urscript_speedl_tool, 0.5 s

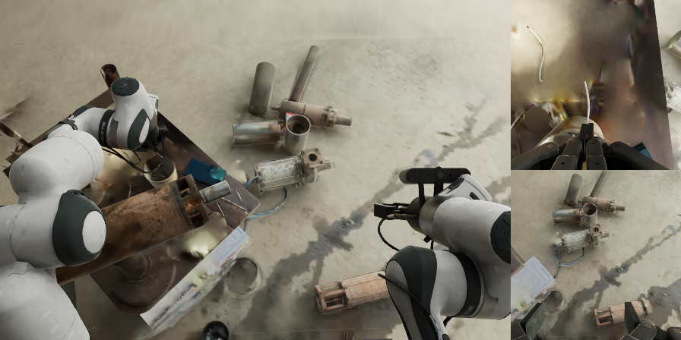R 341 767 288, -3 88 47, 100 2 2, 89. L -331 1049 603, -4 100 7, 80 -1 61, 4. Camera 1158, 1 90 45, 100 -1 0

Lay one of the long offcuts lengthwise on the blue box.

speedl(in_tool([0.000, 0.000, 0.000, 0.00, 0.00, 0.00]), a=5) # right
rq_move(2) # right
speedl(in_tool([-0.080, 0.078, -0.006, 0.02, 0.00, -0.15]), a=5) # left
rq_move(255) # left
